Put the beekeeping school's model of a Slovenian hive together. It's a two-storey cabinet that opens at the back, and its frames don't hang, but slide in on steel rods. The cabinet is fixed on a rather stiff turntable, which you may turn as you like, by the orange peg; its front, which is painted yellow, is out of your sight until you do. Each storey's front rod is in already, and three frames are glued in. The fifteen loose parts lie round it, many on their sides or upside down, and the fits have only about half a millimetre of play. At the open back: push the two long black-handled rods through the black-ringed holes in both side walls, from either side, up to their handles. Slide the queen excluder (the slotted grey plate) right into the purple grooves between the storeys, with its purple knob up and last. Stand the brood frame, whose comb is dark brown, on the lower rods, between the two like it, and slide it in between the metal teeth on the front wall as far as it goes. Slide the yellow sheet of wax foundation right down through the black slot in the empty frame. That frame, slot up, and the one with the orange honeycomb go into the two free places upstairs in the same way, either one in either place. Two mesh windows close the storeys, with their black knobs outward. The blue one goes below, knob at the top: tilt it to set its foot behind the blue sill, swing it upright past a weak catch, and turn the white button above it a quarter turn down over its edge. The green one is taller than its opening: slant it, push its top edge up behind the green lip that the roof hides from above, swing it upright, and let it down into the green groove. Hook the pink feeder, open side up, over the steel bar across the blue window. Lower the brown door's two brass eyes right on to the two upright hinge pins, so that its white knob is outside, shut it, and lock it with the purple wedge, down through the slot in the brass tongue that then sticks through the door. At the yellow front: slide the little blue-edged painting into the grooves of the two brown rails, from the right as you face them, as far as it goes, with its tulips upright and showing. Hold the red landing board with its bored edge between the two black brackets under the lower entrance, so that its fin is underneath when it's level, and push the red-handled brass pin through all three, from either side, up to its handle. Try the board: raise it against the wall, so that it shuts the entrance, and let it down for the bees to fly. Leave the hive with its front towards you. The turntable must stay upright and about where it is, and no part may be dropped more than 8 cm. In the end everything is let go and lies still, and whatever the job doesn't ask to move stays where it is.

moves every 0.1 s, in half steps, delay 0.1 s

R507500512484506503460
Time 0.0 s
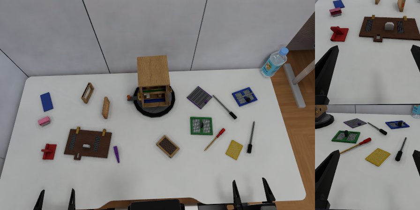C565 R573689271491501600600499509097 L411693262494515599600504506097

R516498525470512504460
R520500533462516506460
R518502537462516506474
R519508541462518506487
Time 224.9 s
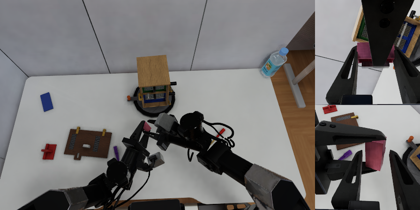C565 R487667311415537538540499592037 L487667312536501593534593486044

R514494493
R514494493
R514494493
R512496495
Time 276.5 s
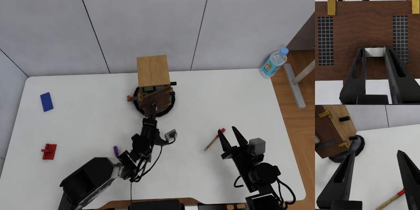C565 R555674311468508594592528529056 L494684336521502598499600499026

L502500498
L500500500502500500490
L500500498
hold
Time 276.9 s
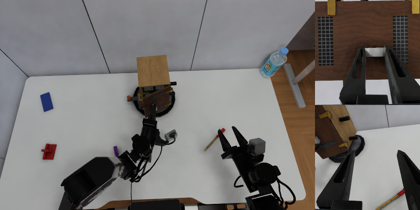C565 R555674311468508594592528529056 L494685336521501598499600499026

hold
hold
L498494502500506500490
L496490506502512498490
L494488506502510498490
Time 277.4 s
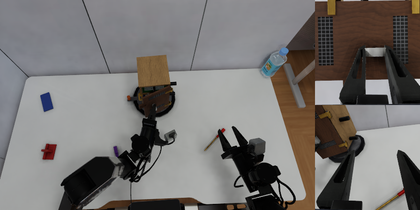C565 R555674311468508594592528529056 L493685337525501597499600499026

L494490506502510498490
L493490508500514498490
L491490509500518498490
L491490509502518498490
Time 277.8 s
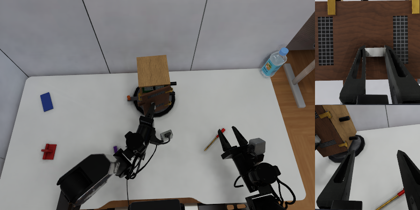C565 R555674311468508594592528529056 L492685338534501594499600499026

L493490510502516498490
L493490510500516498490
L493488512500518498490
L493486514502518498490
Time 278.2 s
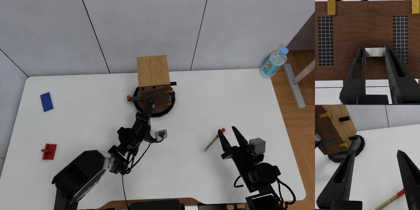C565 R555674311468508594592528529056 L492685340546501589499600499026

L495486512502514496490
L497492510502512498490
L497494510502514498490
L497498510502514500490
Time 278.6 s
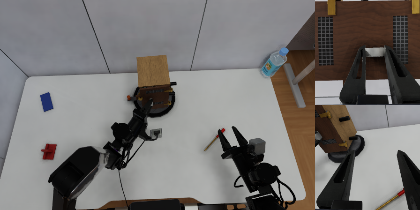C565 R555674311468508594592528529056 L491685342555501583499600500026

L497498508500508500490
L500496504
L500496502
L500496502
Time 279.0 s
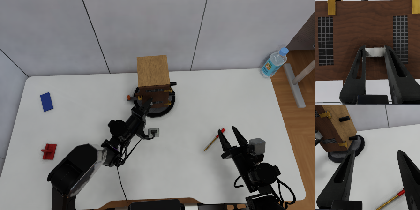C565 R555674311468508594592528529056 L491685343557501582499600500026

hold
hold
hold
hold
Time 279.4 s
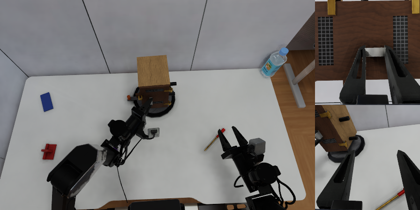C565 R555674311468508594592528529056 L491685343557501582499600499026

L500500502500500500514
L500500502500500500512
L500500500500500500509
L502490498
L502490498
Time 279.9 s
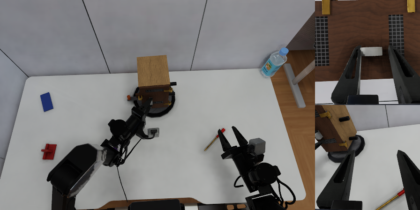C565 R555674311468508594592528529056 L490686343557503582498600498037

L502492500
L502492498
L500494498
hold
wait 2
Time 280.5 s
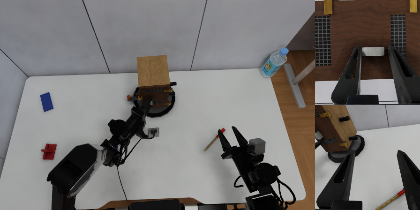C565 R555674311468508594592528529056 L490686343557502582498600498037

L487496479
L475492460502500498500
L466496444499500512500
L464506438494500524500
L470508440490502531500
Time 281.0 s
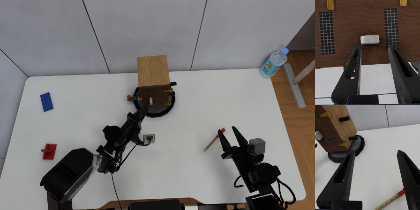C565 R555674311468508594592528529056 L485687334557508582490599497037

L476506444490504533500
L473504450490502535500
L473506452490500535500
L473504454490500535500
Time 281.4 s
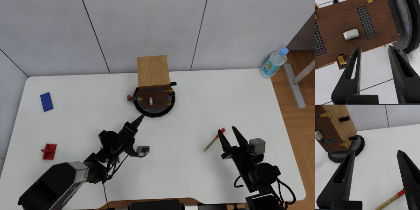C565 R555674311468508594592528529056 L479692325552531580463592489037

L475502456492502534500
L475502456492502534500
L477504456490502535500
L477508456490502535500
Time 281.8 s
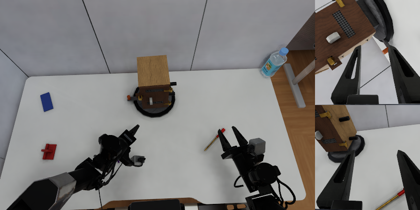C565 R555674311468508594592528529056 L473697315540553575437575481037

L477508456490502535500
L477512456490502535500
L477512456490502535500
L477512456488502535500
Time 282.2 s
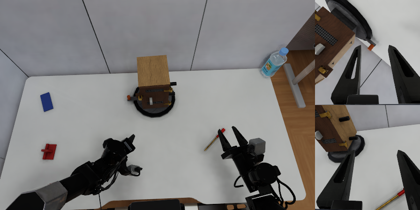C565 R555674311468508594592528529056 L468700308526566571421557476037

L479514457488502537500
L479518457488502537500
L479524457486502537500
L488516473490502523500
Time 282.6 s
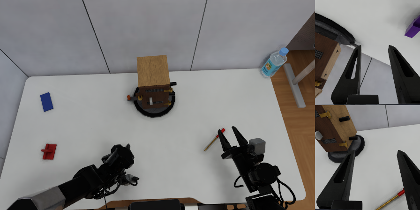C565 R555674311468508594592528529056 L462703299508576564409532473037

L491514477493502520500
L486514475492500524500
L486516473492500524500
L493510484495500514500
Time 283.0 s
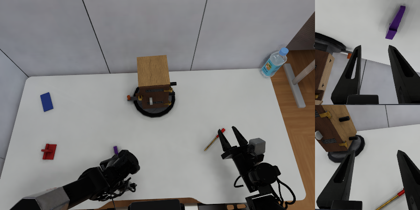C565 R555674311468508594592528529056 L460706295496580561406517472037

L495508488495500512500
L493508488495500514500
L493510486495500514500
L493508488495500512500
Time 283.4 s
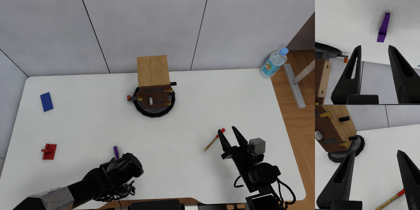C565 R555674311468508594592528529056 L458707292490581558405508471037

L493508488495500512500
L493508490497500512500
L495506490497500510500
L498504494
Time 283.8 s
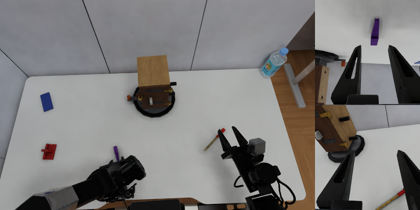C565 R555674311468508594592528529056 L456708290484581556404501471037

hold
hold
hold
hold
L491520511498500500488
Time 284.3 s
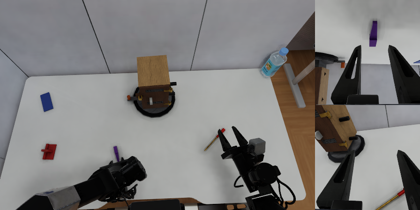C565 R555674311468508594592528529056 L457709290483581556404500471037

L484540525498500502488
L481536519498498504494
L487530509
L494528506
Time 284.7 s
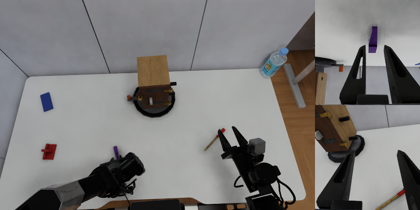C565 R555674311468508594592528529056 L455713294483581556404500472026

L496528504
L494526500
L496516500
L496508500
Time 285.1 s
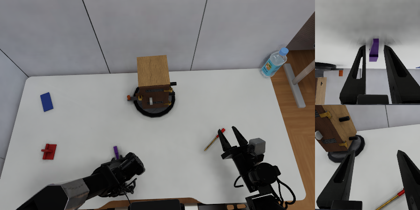C565 R555674311468508594592528529056 L455717294483581556404499471026

L498504500498500500474
L498504500498500500474
L498504500498500500489
L498502500498500500491
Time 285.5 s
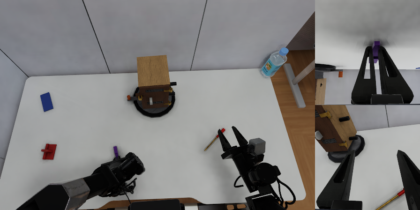C565 R555674311468508594592528529056 L455717294483581556404499472010

L498502500498500500491
L498502498500500500491
L502490498500500498491
L504476498502500496491
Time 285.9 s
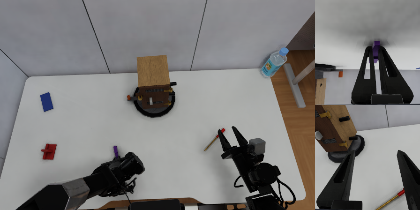C565 R555674311468508594592528529056 L454717294483581555404499472010

L506462498
L508450499
L508462501
L508478503
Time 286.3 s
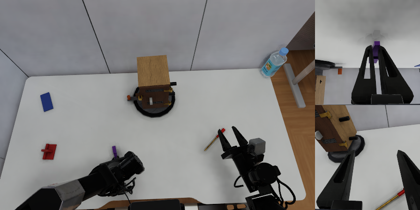C565 R555674311468508594592528529056 L455712294483582555404499471010

L504490500
L504492500
L504492500
L504492500
L502494502
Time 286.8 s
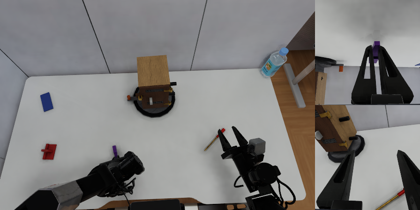C565 R555674311468508594592528529056 L455712293484582556404500471010

L502496502
hold
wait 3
L514476505504508494491
L528452508511516487491
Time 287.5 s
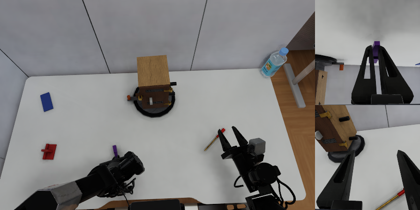C565 R555674311468508594592528529056 L456710294485581557404501473010

L535448510518518477491
L540458509520520473491
R470494498490494499480 L534468506518518475491
R440488494480490501480 L530472506516518477491
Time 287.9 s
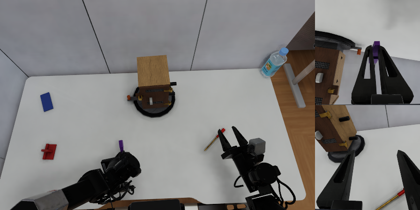C565 R554675311468513594592529527048 L464701297505574568403519487010

R434474494484486501489 L524478506513514483491
R430474491484484501500 L522478507513512483491
R426482493478486501500 L525478510513514481491
R434482494484486501500 L519480509513510485491
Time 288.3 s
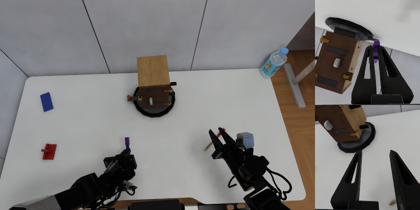C565 R541672310461526588589534530037 L470696298523565573405533500010

R434482496482486501500 L517480509513510485491
R428486493476486500500 L525478510513516481491
R436484496482486501500 L521482509511512485491
R436484496482488499500 L519484509511512485491
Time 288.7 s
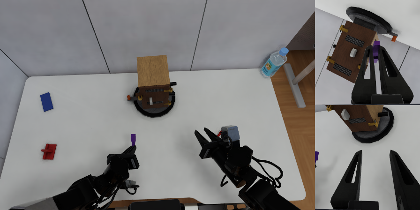C565 R528669308453539579586539533037 L476691300538553576411544514010

R430486493478488499500 L527486510513516483491
R436484494482486501500 L521490509511512487491
R436486496482486501500 L521490509511512487491
R430488493476488500500 L527486510513514485491
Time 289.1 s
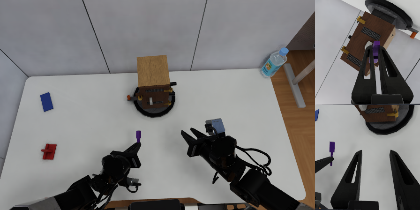C565 R518667307448548570584543533037 L480687301550542576418552525010

R436488496480488499500 L521490509511510487491
R440490496484488499500 L520494507509510489491
R444492498484490501500 L520494507509512489491
R446492499486490501500 L517494509509510491491
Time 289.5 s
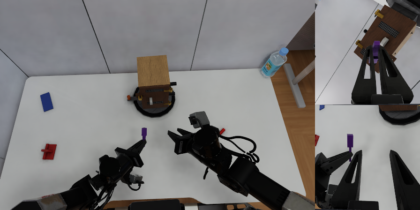C565 R506665307443557559581548533037 L486682303560529574427558537010

R456496499488492499500 L513498509507508492491
R472498498492496499500 L508504505504504496491
R480502503 L508500505504504496491
R482508505 L512496503504508494491
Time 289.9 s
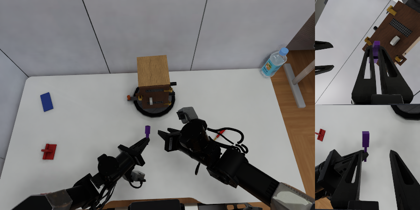C565 R500665307441560554581549533037 L488680303565521573433560543010

R482510507498498500500 L514494505507508492491
R484508507 L510498505504506494491
R486506507 L510500505504504496491
R486506507498498502500 L508498505504504496491
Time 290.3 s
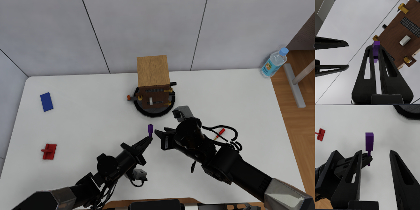C565 R498667308441561553581549533037 L490678304569515571437562548010

R486506505 L510498503504506494491
R490504505 L506502502
R494502502 L502508502
R496498500 L500508502
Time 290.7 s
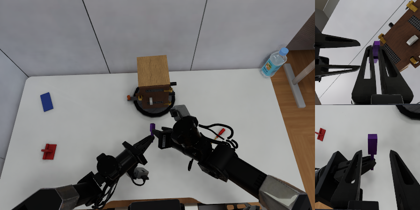C565 R496668309440561552580550533037 L492677304571512569440562551010

L500506502
L498506502
L498506502
hold
hold
